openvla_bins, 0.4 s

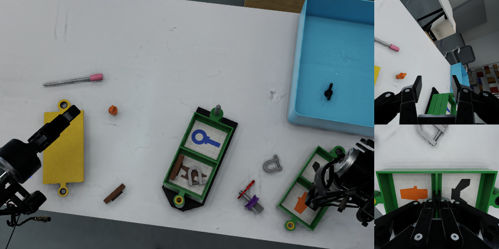R 300 149 988, -1 26 97, 60 -77 22, 4. L -239 -20 856, 55 -63 55, 53 -24 -81, 52. Camera 1019, 0 -25 -97

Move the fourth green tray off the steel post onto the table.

128 128 132 128 127 128 55 128 128 128 128 128 128 151
